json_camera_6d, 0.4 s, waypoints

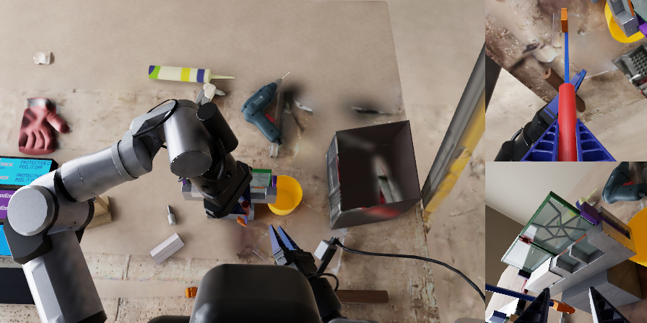R 84 167 991, -37 -77 53, 61 23 76, 36. L 5 100 868, 31 49 81, 54 -80 27, 16. Camera 1173, -1 -41 -91
{"right": {"position": [0.084, 0.167, 0.991], "rotation": [0.699, -0.600, -0.389, 0.615, 0.226, 0.756], "gripper": 0.036}, "left": {"position": [0.005, 0.100, 0.868], "rotation": [-0.780, -0.356, 0.515, 0.542, -0.796, 0.270], "gripper": 0.016}}

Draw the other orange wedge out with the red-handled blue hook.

{"right": {"position": [0.084, 0.167, 0.991], "rotation": [0.699, -0.600, -0.390, 0.615, 0.226, 0.756], "gripper": 0.036}, "left": {"position": [-0.015, 0.150, 0.882], "rotation": [-0.585, -0.551, 0.596, 0.761, -0.626, 0.168], "gripper": 0.000}}
